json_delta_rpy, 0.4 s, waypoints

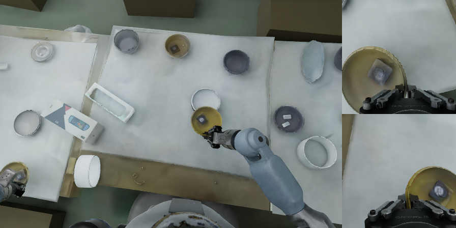R 381 -55 100, 24 46 -86, 97 -2 25, 8. L 76 724 71, 10 23 -97, -40 -88 -25, 8. Camera 142 13 1132, 30 8 -95, 11 -99 -5

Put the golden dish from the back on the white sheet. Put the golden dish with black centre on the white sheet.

{"right": {"position": {"x": 67.7, "y": 150.3, "z": -12.7}, "rotation": {"roll": 0.0, "pitch": 0.1, "yaw": 16.7}, "grip": 0.00}, "left": {"grip": 0.00}}
